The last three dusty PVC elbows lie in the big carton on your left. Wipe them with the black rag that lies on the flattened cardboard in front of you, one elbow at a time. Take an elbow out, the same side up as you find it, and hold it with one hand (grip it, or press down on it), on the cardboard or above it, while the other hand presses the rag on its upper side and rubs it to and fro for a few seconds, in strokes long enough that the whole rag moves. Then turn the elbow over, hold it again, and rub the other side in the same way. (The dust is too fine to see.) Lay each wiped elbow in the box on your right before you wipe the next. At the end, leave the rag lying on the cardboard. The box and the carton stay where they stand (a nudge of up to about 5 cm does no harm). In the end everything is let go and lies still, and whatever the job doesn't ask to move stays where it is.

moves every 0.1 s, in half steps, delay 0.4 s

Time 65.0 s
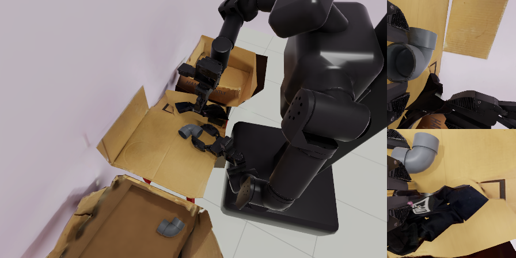C559 R507712400488599499551507586009e552631476 L501730384424510565563485576057e557667291

R486548474510500496492e458486444
R484538493507500500492
R492528498
R485514510
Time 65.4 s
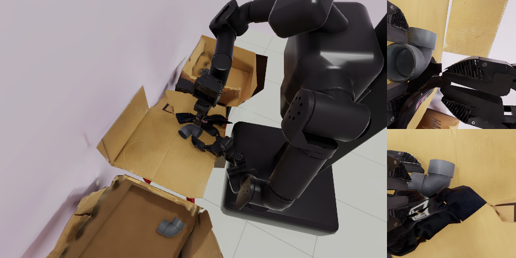C559 R507715382492599506551499586009e541636459 L501730384424510565563485576057e557667291

R477506517e483468506
R464504529e480458513
R449502543503500505491
R483506522
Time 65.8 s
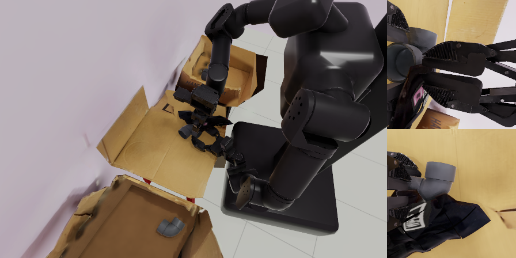C559 R505720381492599509550496586009e536634454 L501730384425510565563485576057e557667291

R518506491
R543506471
R554508462e490500476
R557508462e486496474
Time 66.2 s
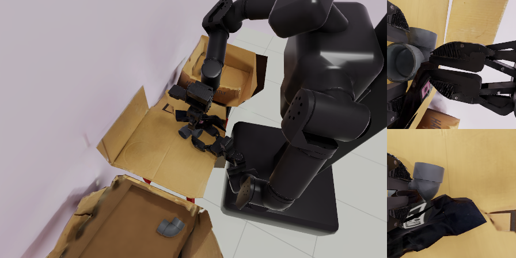C559 R499720386491599509550497586009e534630455 L501730384425510565563485576057e557667291

R557506460
R524506490
R491506520
R468506539
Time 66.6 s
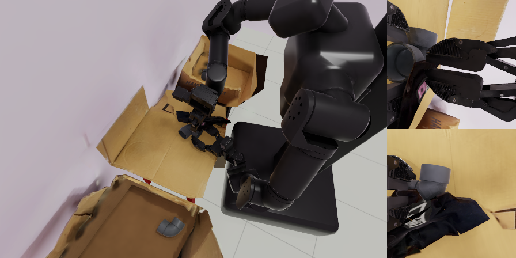C559 R505720380490599510552497586009e533630452 L501730384425510565563485576057e558667291

R456506546e494470520
R454506547e493468519
R452506551
R489506521
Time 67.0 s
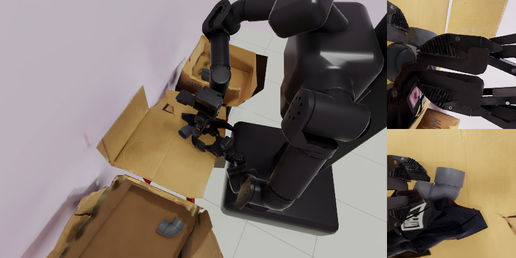C559 R507720378491599508549497587009e532629451 L501730384425510565563485576057e558667291

R519506493
R542506473
R553508464
R555508463
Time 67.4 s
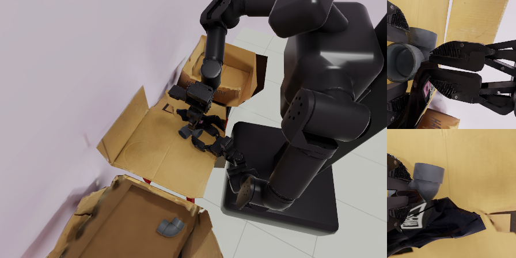C559 R499720385491599508550497587009e531625454 L501730384424510565563485576057e558667291

R557508462e492506472
R526506486e494494490
R497506511498496497492
R473506536
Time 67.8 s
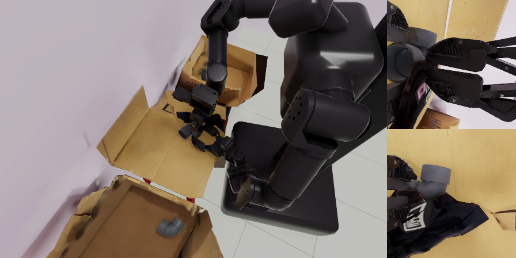C559 R504720380489599510552497586009e530626451 L501730384424510565563485576057e558667291

R459504544
R455506549
R456506546
R487506520
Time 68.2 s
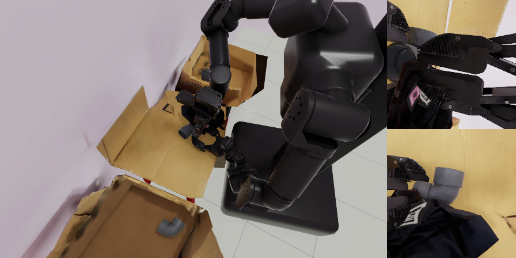C559 R506720379491599508549498587009e530625451 L501730384424510565563485576057e558667291

R519506493
R541506472
R554508462
R555508463
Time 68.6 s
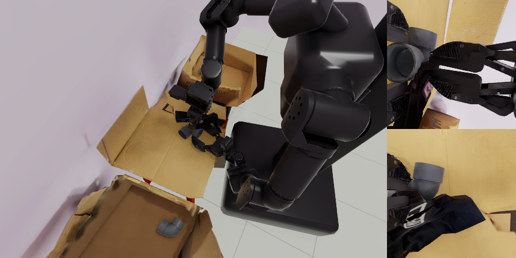C559 R499720385491599508550497587009e530623454 L501730384424510565563485576057e558667291

R558508464
R525506491e496496493
R491506520e497484511
R469504538
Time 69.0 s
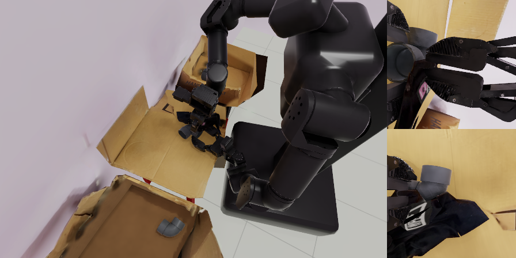C559 R505720379489599509552497586009e529624451 L501730384424510565563485576057e558667291

R457506548
R454506547
R456506546
R487506520
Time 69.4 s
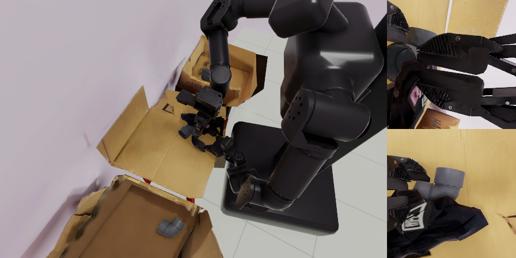C559 R507720378491599508549498587009e529624450 L502730384424510565563485576057e558667291

R517506494
R542506473
R554508462
R540496477
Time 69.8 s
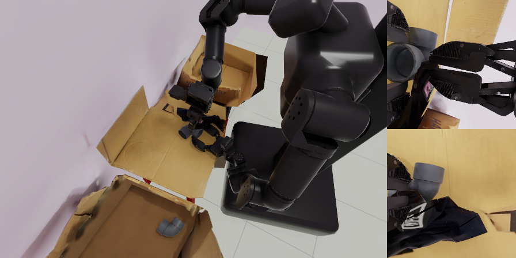C559 R499720385490599509551497586009e529622453 L501730384424510565563485576057e558667291

R526484489
R522454517
R526428538
R515440569497500499492
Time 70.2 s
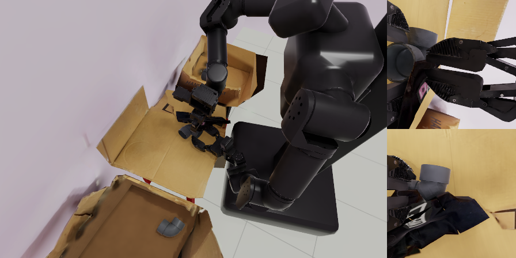C559 R505720380490599509551497586009e529622452 L502730384424510565563485576057e558667291

R498460591494498499492
R485476611496500500492e556448602
R479480614494500501492e567452595
R479484621496500500492 L500488500
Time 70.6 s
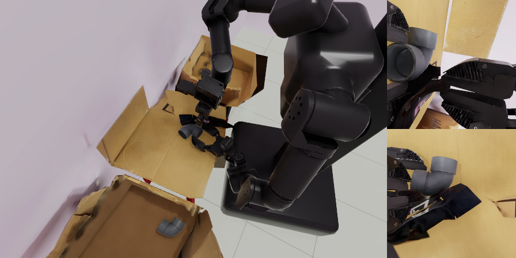C559 R509710388491599509551497586009e532617461 L502730384425510565563485576057e558667291

R479484621494500499491 L500476500
R486490572 L497476499
R491496527e518502514 L490480499
Re504508502 L490488499
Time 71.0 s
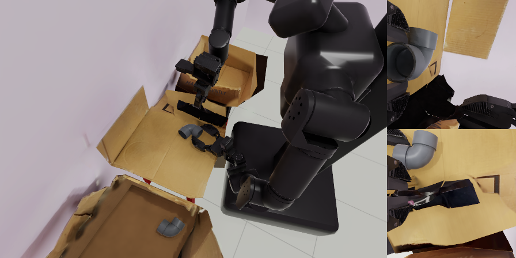C559 R506706411492600504550501587009e543609478 L502730384425511565563485576057e557667290

L492488498
L492488498
L493490500
L496494500
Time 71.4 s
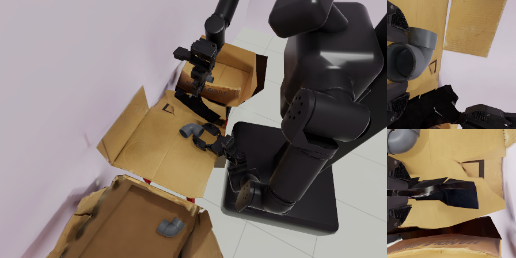C559 R504704420492600503550502586009e551606486 L503728384425511565564485576057e557666288

L497496499
hold
hold
hold
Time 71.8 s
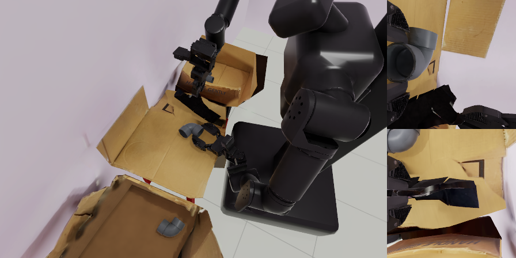C559 R504704420492600503550502586009e551606486 L502727384425510565563485576057e556665287

hold
L506488501469520529490
L510476501437538561490
L500466493429544580490
L503460498434546584490
L506466499441546587490
L505472497446546588490
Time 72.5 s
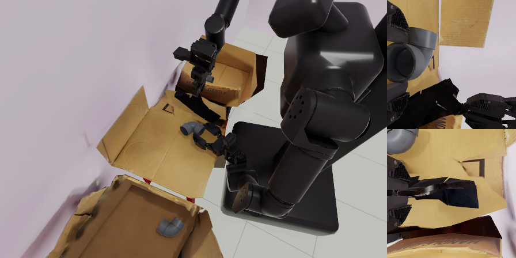C559 R504704420492600503550502586009e551606486 L504726385430510571571506570057e553662284

L502484496452544593490
L501488497459544596490
L499500498459530596490
L494506499462514597490
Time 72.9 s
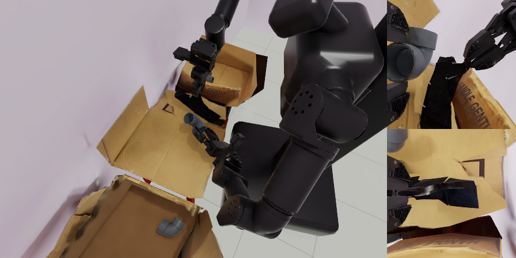C559 R504704420492600503550502586009e551606486 L506719384454510588556580520057e540649271

L501514502462500594490
L504520502464492593490
L504530500455476590490
L499540498453464579490
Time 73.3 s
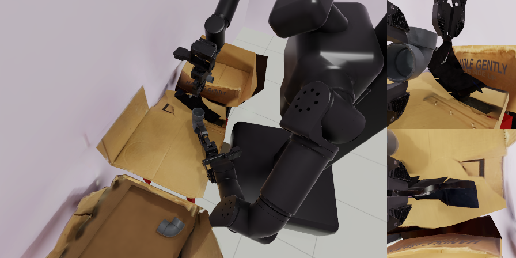C559 R504704420492600503550502586009e551606486 L504718384467511594488598484057e537647270

L512520504474474552490
L512514504474482538490
L501510497476482529490
L498506501474482533490
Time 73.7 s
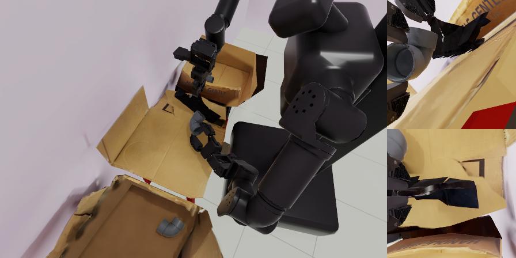C559 R504704420492600503550502586009e551606486 L501723384444513582439561449057e542655278

L500506500476484527490
L499502503482488521490
L497504499483488518490
L500510500489494509490
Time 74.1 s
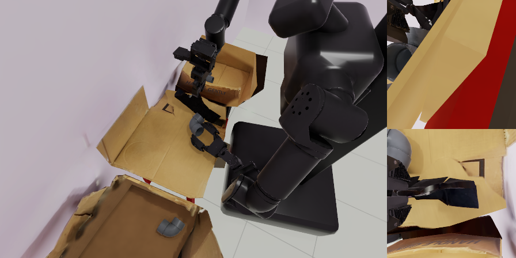C559 R504704420492600503550502586009e551606486 L502725384431512571435534432057e545662288

L500518500
L501522497
L502520499
L502518496
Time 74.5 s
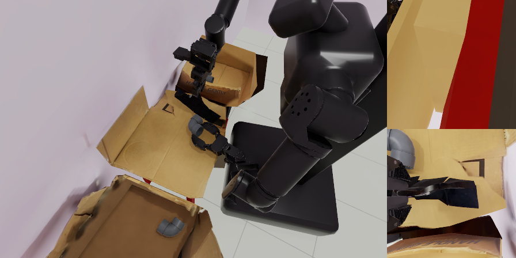C559 R504704420492600503550502586009e551606486 L502726384425511565437518424057e547664292

L504514495
L503512493
L503510493
L501510494
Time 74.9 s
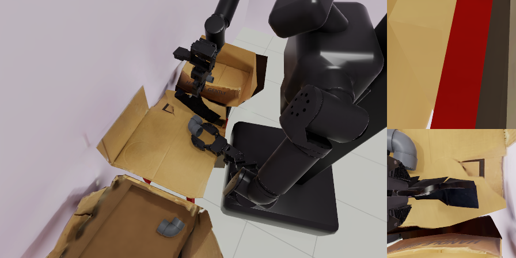C559 R504704420492600503550502586009e551606486 L501728385425510565437518425057e548665294

L501510494
L502510496
L502510496
L501508494
L501508494
L502508496
L502508496
L502508496
L501508497
L500506496
L500506496
L501506497
L501506497
L500506496
L500506496
L501506497
L501506497
R505508459 L500506496
R510514418 L500506496
R516518393500498500492 L501506497
R516520398 L501506497
